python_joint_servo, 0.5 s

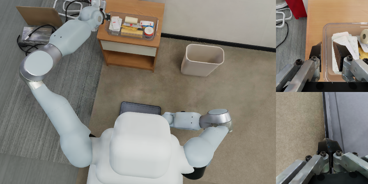R joints -17 55 -87 84 36 -4 -5, 241 6 34, 2 61 -79, 100 -4 0, 2. L joints -57 -55 105 -71 -139 31 -22, 764 261 555, 64 -3 -76, -5 -100 0, 20. Camera -5 9 1549, 30 2 -95, 10 -100 1
right.servo_j([-0.294, 0.953, -1.518, 1.458, 0.620, -0.066, -0.088])
right.gripper.move(0.002)
left.servo_j([-0.999, -0.963, 1.841, -1.235, -2.430, 0.541, -0.379])
left.gripper.move(0.020)

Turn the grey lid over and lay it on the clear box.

right.servo_j([-0.290, 0.949, -1.518, 1.473, 0.620, -0.067, -0.082])
right.gripper.move(0.000)
left.gripper.move(0.022)
